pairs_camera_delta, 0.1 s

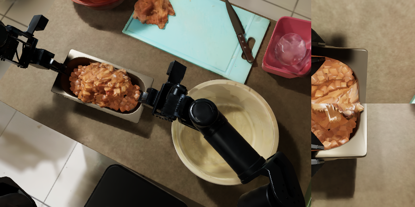R -39 -13 874, -43 -4 90, 82 41 41, 17. L -332 -120 903, 51 28 81, 81 15 -56, 18. Camera 902, 0 -25 -97

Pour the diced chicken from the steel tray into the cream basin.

R: position x=+0 y=-1 z=-5 grip=-17 | L: position x=+0 y=-2 z=-5 rotation rx=+0.2 ry=+0.1 rz=+0.0 grip=-18
